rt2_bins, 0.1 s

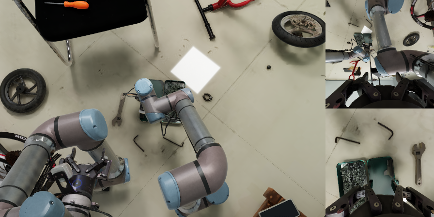R 414 48 77, 0 -1 -100, 16 99 -1, 63. L 130 166 623, 80 10 -59, -5 99 11, 88. Camera 113 -105 1439, 20 6 -98, 8 -100 -4

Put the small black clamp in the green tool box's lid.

0 135 112 126 128 128 109 72 128 128 128 128 128 128 0
